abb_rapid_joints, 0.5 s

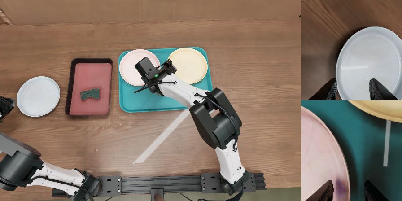R joints 36 127 88 -30 14 82, 431 11 27, 48 1 -88, -64 -68 -36, 34. L joints 56 110 80 -36 25 5, 307 579 105, 57 5 -82, 60 -70 38, 35. Camera 30 38 907, 33 -1 -94, -3 -100 0
T_ROB_R: MoveAbsJ [36.3,126.9,88.1,-30.0,14.4,81.6], vmax, fine, tool0;
T_ROB_R: g_MoveTo 33.7;
T_ROB_L: MoveAbsJ [55.7,110.2,79.5,-35.7,25.3,4.6], vmax, fine, tool0;
T_ROB_L: g_MoveTo 35.3;

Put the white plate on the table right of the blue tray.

T_ROB_R: MoveAbsJ [36.3,126.6,88.5,-30.7,14.5,81.9], vmax, fine, tool0;
T_ROB_R: g_MoveTo 0.0;
T_ROB_L: MoveAbsJ [55.7,110.2,79.6,-35.7,25.3,4.6], vmax, fine, tool0;
T_ROB_L: g_MoveTo 34.7;
